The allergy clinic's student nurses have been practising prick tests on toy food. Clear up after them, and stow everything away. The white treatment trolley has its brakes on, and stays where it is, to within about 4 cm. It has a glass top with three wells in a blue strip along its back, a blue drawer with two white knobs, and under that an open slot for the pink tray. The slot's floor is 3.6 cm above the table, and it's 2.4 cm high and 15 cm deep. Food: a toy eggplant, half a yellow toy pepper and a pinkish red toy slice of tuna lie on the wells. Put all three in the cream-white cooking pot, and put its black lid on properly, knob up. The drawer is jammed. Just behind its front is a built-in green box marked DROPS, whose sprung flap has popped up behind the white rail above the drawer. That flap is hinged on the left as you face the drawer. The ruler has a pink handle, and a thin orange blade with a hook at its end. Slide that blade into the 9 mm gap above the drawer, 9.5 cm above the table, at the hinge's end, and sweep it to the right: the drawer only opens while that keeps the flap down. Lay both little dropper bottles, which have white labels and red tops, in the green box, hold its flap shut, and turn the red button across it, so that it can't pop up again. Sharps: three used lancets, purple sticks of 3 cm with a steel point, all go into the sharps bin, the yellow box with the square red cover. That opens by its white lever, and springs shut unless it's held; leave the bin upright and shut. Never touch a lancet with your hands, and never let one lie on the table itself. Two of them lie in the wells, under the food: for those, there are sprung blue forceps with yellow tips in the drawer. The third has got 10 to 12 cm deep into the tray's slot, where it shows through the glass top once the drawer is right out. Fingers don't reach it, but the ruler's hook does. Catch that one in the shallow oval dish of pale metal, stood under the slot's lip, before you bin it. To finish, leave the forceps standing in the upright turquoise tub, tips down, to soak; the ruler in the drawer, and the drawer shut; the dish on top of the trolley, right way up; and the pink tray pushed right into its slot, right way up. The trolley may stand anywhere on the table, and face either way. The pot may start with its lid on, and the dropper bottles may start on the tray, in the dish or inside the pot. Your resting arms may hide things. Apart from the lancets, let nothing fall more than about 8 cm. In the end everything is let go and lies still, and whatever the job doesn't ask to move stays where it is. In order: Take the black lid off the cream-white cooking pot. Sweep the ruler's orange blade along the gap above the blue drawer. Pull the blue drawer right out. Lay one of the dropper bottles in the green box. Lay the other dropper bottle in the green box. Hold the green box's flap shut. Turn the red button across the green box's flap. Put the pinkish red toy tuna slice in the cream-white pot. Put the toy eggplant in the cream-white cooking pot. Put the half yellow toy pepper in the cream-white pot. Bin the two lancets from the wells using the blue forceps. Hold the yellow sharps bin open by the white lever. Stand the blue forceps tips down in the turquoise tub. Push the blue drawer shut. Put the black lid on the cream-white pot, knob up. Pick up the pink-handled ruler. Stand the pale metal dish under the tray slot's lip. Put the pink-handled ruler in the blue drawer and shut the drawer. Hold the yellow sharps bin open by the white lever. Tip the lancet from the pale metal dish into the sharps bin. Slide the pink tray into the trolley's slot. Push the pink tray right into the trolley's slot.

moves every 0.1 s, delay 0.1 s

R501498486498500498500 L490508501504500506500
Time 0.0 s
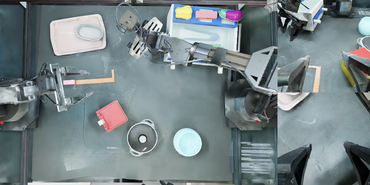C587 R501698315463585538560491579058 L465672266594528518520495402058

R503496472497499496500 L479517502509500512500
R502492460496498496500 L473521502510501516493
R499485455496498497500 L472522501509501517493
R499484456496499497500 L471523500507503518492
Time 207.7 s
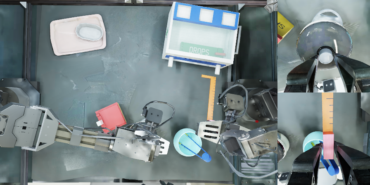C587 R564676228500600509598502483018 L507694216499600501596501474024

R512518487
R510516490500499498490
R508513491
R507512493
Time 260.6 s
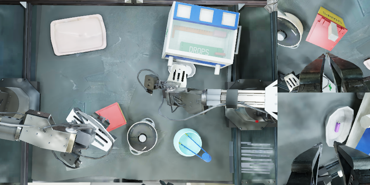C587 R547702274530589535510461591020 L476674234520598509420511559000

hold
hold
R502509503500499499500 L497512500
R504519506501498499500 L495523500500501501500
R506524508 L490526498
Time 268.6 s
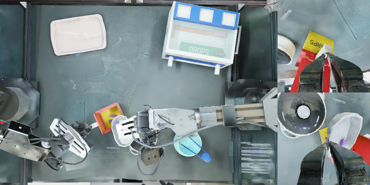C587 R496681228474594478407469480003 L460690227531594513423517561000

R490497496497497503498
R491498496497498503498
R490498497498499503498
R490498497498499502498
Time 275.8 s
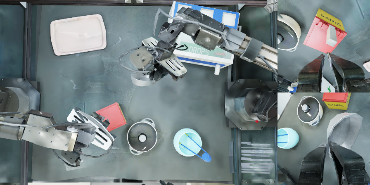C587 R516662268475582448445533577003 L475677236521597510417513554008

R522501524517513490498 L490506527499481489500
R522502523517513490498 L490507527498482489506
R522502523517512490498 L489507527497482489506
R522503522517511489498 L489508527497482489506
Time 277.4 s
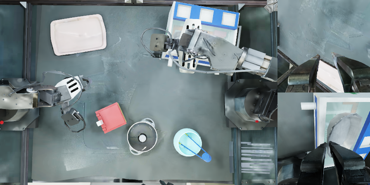C587 R546670295518596520511478597003 L459689269551582524424557467021

R518519521515509487498 L490509523493483491505
R512524516511505491498 L489509523492483491505
R506527510506500495498 L489509523492483491500
R502519507503498498498 L489510523491483491500
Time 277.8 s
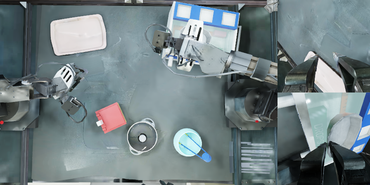C587 R552678300532590530519463591003 L455692278555578529443560444027

R500510505502498498498 L489511522491483492500
R500504505502499498498 L489513522491482492500
R500504505502499498498 L488515521491483493500
R500503505502498498498 L488515520491484493500
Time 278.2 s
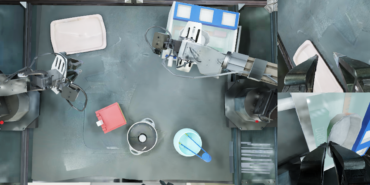C587 R552679300532590530519463591003 L452694285557576532462559428027

R500503505502498498498 L489513520490484493500
R500502504 L489512520490484493500
R498500502 L489512519490484493500
R498500501 L492510512493489495500
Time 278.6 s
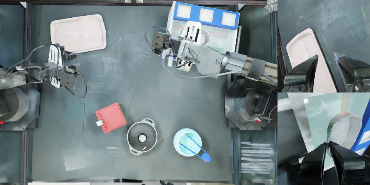C587 R552680301533589532517461591003 L448697292557574535483552416027

R498500501 L493509510494490495500
R498500501 L493509510494490495500
L493509511493488495500
L495508507495491497500
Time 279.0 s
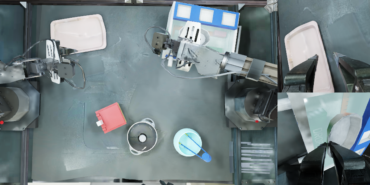C587 R552680301533589532517461590003 L445699297558573537499546411027

L496506506496493497500
L495506506495493496500
L495505508495493496500
L495505508496494496500
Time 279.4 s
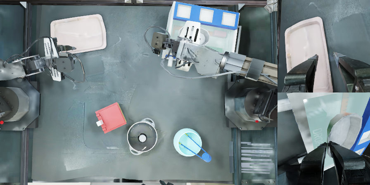C587 R552680302533589532517461590003 L444700299558572538509541409027

L495505508496494497500
L496504505496495498500
L497505502497498499500
L499503501
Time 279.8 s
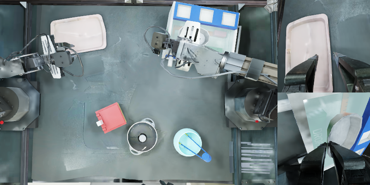C587 R552680302533589532517461590003 L443700301558571539515538409027

L500502501
L500502501
L500502501
L499502501
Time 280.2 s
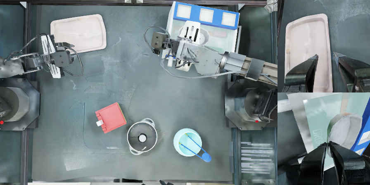C587 R552680302533589532517461590003 L443701301558571539515537408027

L499501501
hold
hold
hold
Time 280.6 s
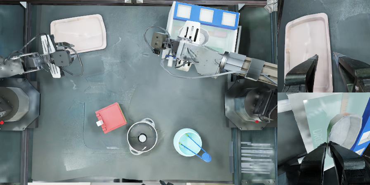C587 R552680302533589532517461590003 L443701301558572538515537408027

R501500500500500500516 L507505505501500500500
R500499501500500501516 L514510511
R501499500500500501512 L513514509500500500500
R502498501 L509517504
R500490498 L506517501
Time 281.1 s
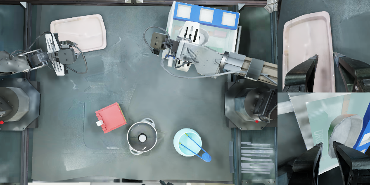C587 R551680301532589532517462591017 L445706304557572539515537408027

R498482496 L504514499
R495478495 L503511498
R493480495 L502508497
R494483496 L501505496
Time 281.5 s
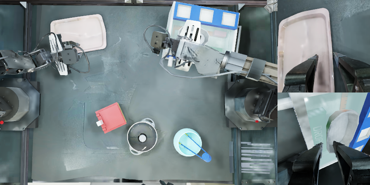C587 R551676300534589531517462591017 L446710305558572539516537409027

R496484497 L501503495
R496484498 L500503495
R496485498 L500503495
R496486498 L499503495
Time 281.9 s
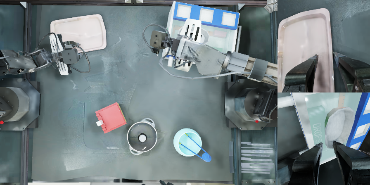C587 R551672300534589531517462591017 L446711305558571540517538409027

R496486498 L499502495
R497487498 L499502495
R497490498 L500502495
R497492498 L500501496
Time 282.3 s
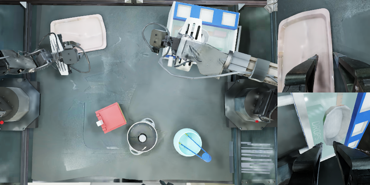C587 R550670300534589531517462591017 L446710305558571540516538409027

R497494498 L500501496
R497494498 L500501497
R497494498 L499502497
R498496499 L499501498
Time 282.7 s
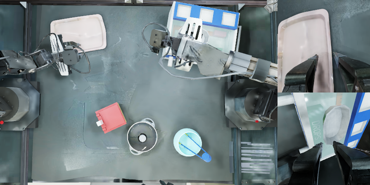C587 R550669299533589531517462591017 L447710305558571540516538409027

R499497500 L499501498
L499501498
L499501498
hold
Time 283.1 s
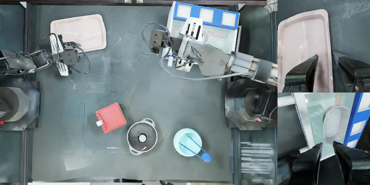C587 R549668299532589532517461591017 L447710305558571539515538409027

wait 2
L500502499500500500494
L500504498500500500494
L500504499500499500476
L499503500500499501479
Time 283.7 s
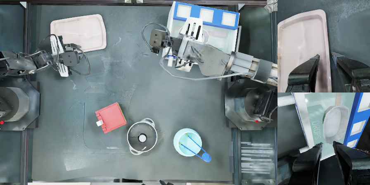C587 R549668299532589532517461591017 L447711303559571539514538409009

L499502502500499500492
L499500504
L499501504
L499501503
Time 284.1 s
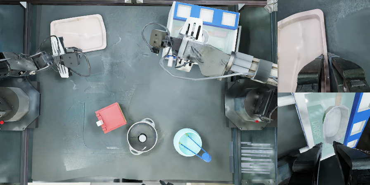C587 R549668299532589532517461591017 L447712303559571539513539409004

L499501503
L499500503
L499500503
L499501503
L500486504
L501471505501499498497
L502471506502499498497
R506500496498493498505 L504464506505498497497
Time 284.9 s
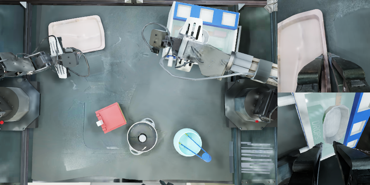C587 R549668299532589532517461591017 L446708301557573537513537408004

R511500493497485496505 L503457505506497497498
R515501490496481496507 L504450502507497497498
R515501489495480495500 L504449501507497497498
R515501489495479495506 L504448499505498498498
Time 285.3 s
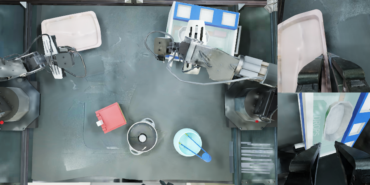C587 R553667297529590534500465594024 L444698301555572541514540410004

R516502489495480495500 L505448498504498498498
R516502489495480496507 L510449495503500498498
R516502489495480495505 L515450492501502497498
R516503488495480495507 L523456486499504495498
